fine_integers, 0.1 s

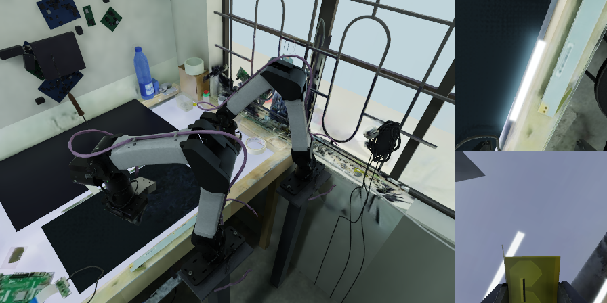R 261 -93 16, -3 -1 -100, -88 -47 3, 24. L 189 351 157, -1 0 -100, -94 -34 1, 39. Camera -330 493 856, 52 -51 -69, -70 -72 0
26098,-9254,1593,26726,-16088,-291,2358,18942,35125,15651,25706,-17945,-180,3866

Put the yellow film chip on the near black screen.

26510,-9105,5228,26909,-16219,-78,1624,18929,35114,15650,25704,-17944,-180,3908
